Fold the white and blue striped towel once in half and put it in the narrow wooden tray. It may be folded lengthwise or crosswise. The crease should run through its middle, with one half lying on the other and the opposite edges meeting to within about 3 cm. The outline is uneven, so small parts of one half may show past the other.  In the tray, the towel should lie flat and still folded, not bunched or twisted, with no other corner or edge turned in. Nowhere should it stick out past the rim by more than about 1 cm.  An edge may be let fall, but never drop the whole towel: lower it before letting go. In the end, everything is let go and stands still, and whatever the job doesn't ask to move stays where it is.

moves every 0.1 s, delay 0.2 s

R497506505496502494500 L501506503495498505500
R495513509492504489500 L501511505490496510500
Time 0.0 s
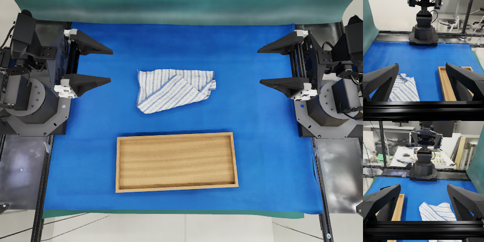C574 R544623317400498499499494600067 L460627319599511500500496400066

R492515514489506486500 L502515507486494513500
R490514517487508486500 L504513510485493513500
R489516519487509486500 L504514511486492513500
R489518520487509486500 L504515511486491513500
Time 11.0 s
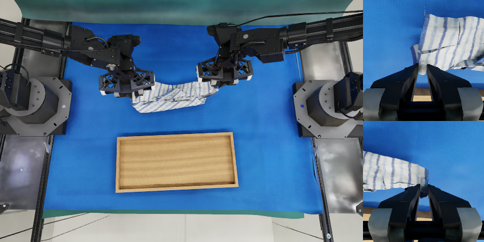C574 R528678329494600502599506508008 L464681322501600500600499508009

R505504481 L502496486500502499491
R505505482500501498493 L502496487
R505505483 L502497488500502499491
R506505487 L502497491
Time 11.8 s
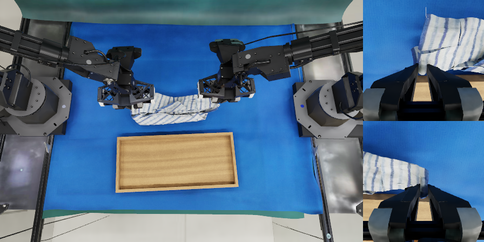C574 R529678318494600502600505505008 L464680314502600500600498504009

R505505492 L501498495
R505505495 L501498497
R505505497 L501498498
R505505497 L501498498
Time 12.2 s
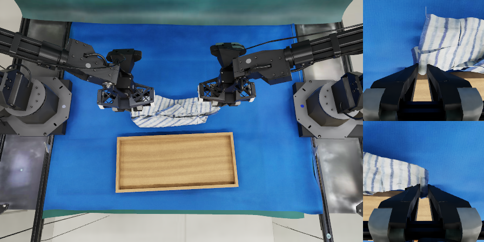C574 R529678315494600502600506504008 L464680312502600501600498503009

R505505497 L501499498
R505505497 L501499498
R505505497 L501498498
R505505497 L501499498
R505505497 L501498498
R505505497 L501498498
R505505497 L501498498
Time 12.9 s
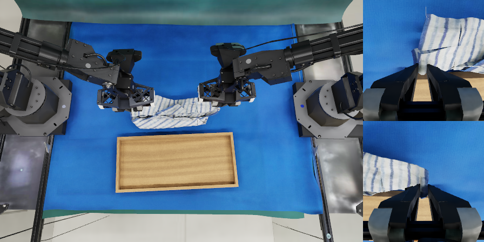C574 R529678315494600502600505504008 L464680312502600501600498503009

R504504498 L501499498
R503504498 L501498498
R503504498 L501498498
R503504498 L501498498
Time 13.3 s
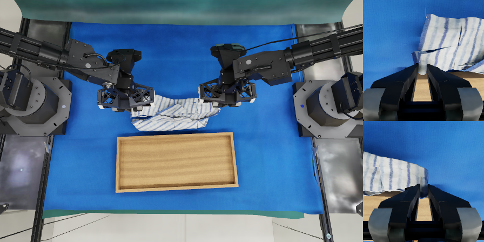C574 R529678315495600502600505504008 L464680312502600501600498503009

R503504498 L501498498
R503504499 L501498498
R503503499
R502503499
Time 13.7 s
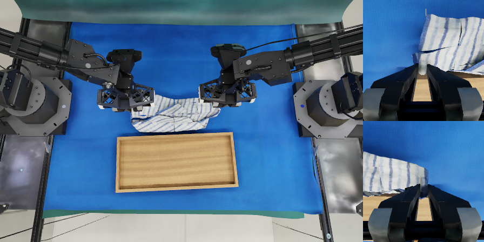C574 R529679315495600502600505504008 L464680312502600501600498503009

R501502499
R501502500
R501502500
R502503500
R502503500
R502502500
R501502500
R501502500
R501502500
R501502500
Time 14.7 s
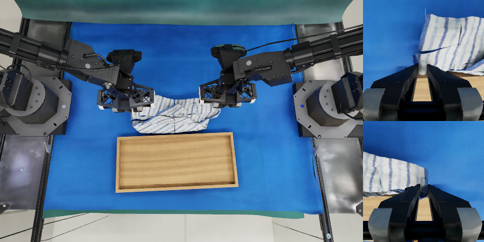C574 R530679315495600502600505504008 L464680312502600500600498502009

R501502500
R501502500
R501502500
R501502500
R502504498505500497493 L499501500507500502491
R503505495511501495493 L499502499514500503491
R503508491516500496493 L498505493518501503491
